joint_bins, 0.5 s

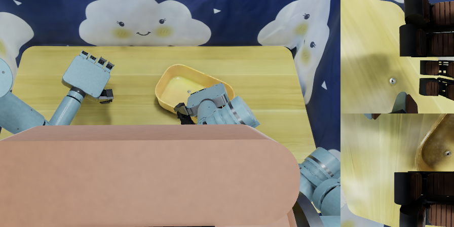R joints 135 -102 -131 -84 -17 93 16, 356 -138 66, -57 -30 -76, -78 47 40, 144, tips -78 -43 124, -125 -203 92, -100 -217 86, -14 -81 61, 5 -92 53. L joints -9 107 -125 101 -3 -91 59, 497 195 79, 16 31 -94, 99 -2 16, 20, tips -72 82 100, -70 109 105, -48 122 106, -12 82 61, 8 92 53. Camera 8 -14 846, 44 -2 -90, -1 -100 1

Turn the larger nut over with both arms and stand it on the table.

127 135 131 122 132 128 124 254 128 128 128 128 128 128 128 128 128 128 128 128 128 128 128 128 128 128 128 128 128 128 38 128 128 128 128 128 128 128 128 128 128 128 128 128 128 128
